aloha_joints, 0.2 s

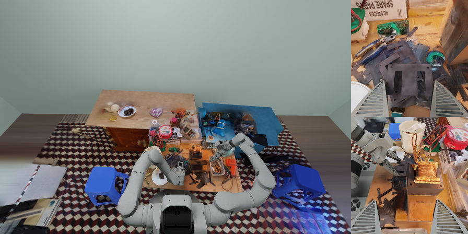R joints 27 -81 -87 -85 35 0 78, 477 -313 298, 2 57 -82, 100 -4 -1, 119. L joints -41 -7 145 -111 -155 -43 52, 431 -44 74, 53 -2 -85, -11 -99 -5, 98. Camera -69 18 1460, 65 -2 -76, -1 -100 2
[-0.708, -0.116, 2.523, -1.930, -2.697, -0.752, 0.910, 0.82, 0.472, -1.406, -1.521, -1.490, 0.602, 0.003, 1.363, 0.99]

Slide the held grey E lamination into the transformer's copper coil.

[-0.825, -0.073, 2.554, -2.049, -2.639, -0.687, 0.847, 0.79, 0.520, -1.462, -1.594, -1.578, 0.599, 0.036, 1.366, 0.99]
